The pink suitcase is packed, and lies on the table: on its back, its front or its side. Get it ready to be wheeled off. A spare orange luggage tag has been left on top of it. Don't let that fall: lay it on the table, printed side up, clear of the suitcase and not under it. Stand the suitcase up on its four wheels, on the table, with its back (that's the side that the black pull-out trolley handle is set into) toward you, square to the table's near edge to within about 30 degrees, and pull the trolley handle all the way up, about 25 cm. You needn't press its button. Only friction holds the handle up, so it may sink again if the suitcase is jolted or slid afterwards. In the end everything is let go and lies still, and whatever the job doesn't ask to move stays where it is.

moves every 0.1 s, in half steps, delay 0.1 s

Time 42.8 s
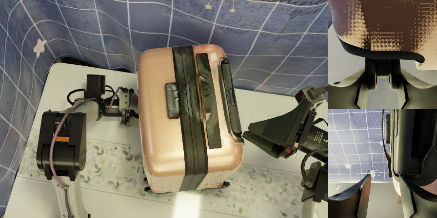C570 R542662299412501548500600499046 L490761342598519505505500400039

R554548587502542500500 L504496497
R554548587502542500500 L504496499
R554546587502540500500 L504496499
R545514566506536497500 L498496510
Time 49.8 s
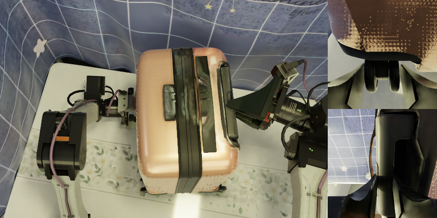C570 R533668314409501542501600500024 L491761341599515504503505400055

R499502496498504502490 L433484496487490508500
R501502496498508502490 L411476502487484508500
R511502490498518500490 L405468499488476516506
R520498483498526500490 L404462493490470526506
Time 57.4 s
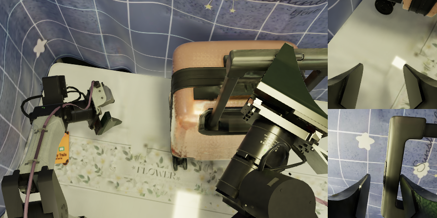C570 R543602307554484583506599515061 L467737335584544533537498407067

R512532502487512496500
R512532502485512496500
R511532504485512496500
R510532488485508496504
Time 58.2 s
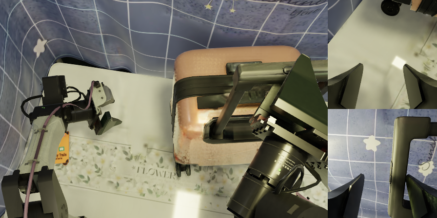C570 R547601299552483584502598519073 L467737335584544533537498407067

R490540498480500487500
R481540507481500485505
R476538512481498485505
R475540510481498483500
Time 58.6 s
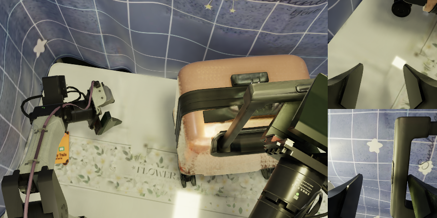C570 R549600294551484584499598519079 L467737335584544533537499407067

R474542512479498481500
R473544510479496481500
R474544512477498479500
R474544516477500479500
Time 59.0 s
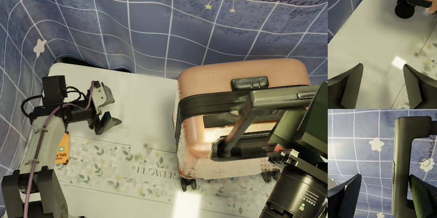C570 R550600292549484586498598520079 L467737335584544533537499407067

R473542520479500479500
R473544524479502479500
R474542526478502477500
R472542527478502477500
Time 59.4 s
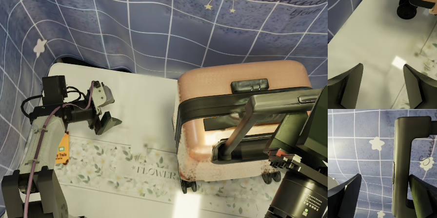C570 R550600291549484586497598520079 L467737335584544533537499407067

R470542529478502477500
R472542529479502479500
R472542527479502479500
R472542527479502479500
R477538524481502481500
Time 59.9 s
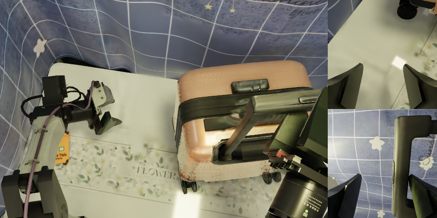C570 R549600291548484587498598519079 L467737335584544533537499407067

R485534519481504483500
R490530516484504486500
R494524511488504490500
R503514504493504495500
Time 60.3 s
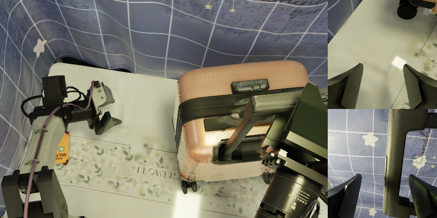C570 R546604294547487587505599512079 L467737335584544533537499407067

R508504499
R508500497
R509498495
R507496495
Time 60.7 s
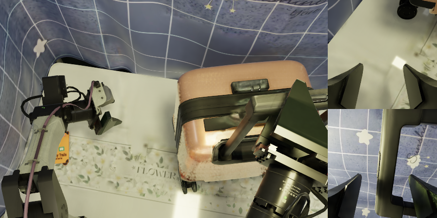C570 R545606295547488587507599510079 L467737335584544533537499407067

R505494495
R505494495
R504494497
R504494497
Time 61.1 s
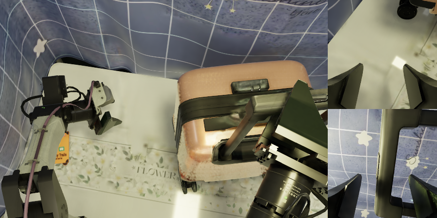C570 R546606294548488587507599509079 L467737335584544533537499407067

R504494497
R504494497
R502490484501494504500
R501488467499488504500
R501488469499490504500
R503494469494490503505
R502500473492492501505
R498502474492490499500
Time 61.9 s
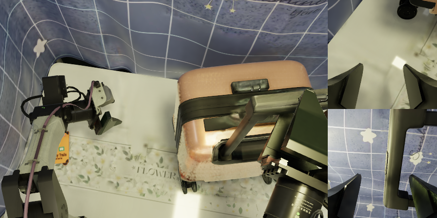C570 R546602288542489590503599511083 L467737335584544533537499407067

R496510486491494497500
R496514490491496495500
R496510488491496497500
R497506482492494499500
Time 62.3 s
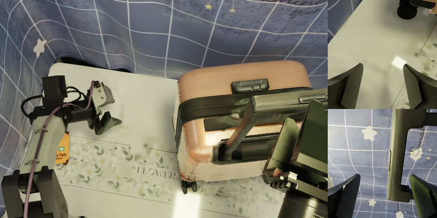C570 R546602286539491592502600509083 L467737335584544533537499407067

R501504482494494501500
R498506486492494499500
R491512495491496495500
R492512499493498495500
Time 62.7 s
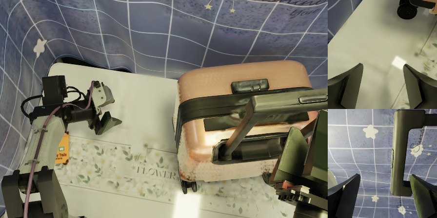C570 R548600282536493593498600509083 L467737335584544533537499407067

R487518506493500493500
R487516506495500493500
R485516506495500493500
R485514506495500495500
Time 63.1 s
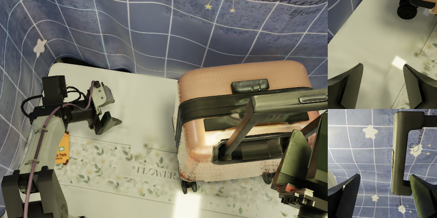C570 R547602282536494593500600507083 L467737335584544533537499407067

R492506503
hold
hold
hold
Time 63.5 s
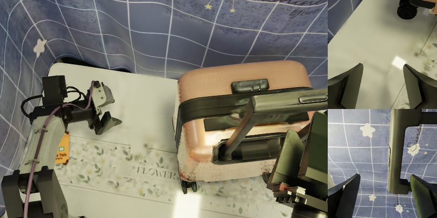C570 R547602282536494593501600506083 L467737335584544533537499407067

hold
hold
hold
hold
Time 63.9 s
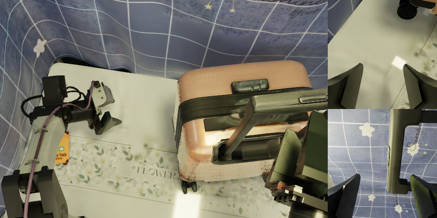C570 R546603283536494593502600505083 L467737335584544533537499407067

R504498497
R504498497
R504498497
hold
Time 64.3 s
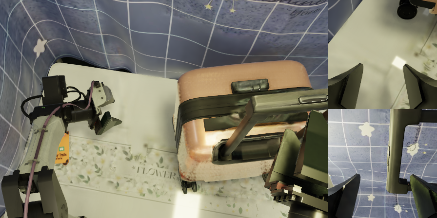C570 R546603283536494593502600505083 L467737335584544533537499407067

R504498497
hold
hold
hold
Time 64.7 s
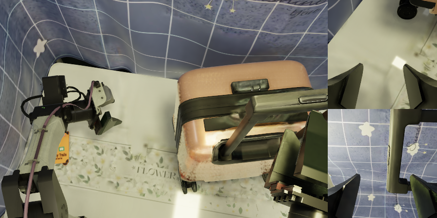C570 R546603283536494593502600505083 L467737335584544533537499407067

hold
hold
hold
hold
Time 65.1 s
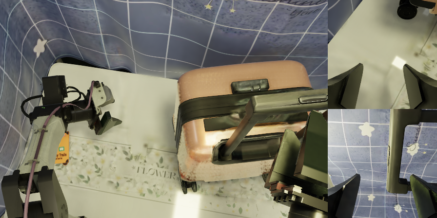C570 R546603283536494593502600505083 L467737335584544533537499407067

hold
hold
hold
hold
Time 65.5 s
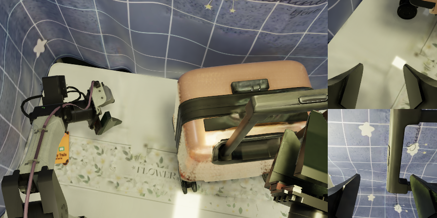C570 R546603283536494593502600505083 L467737335584544533537499407067

done
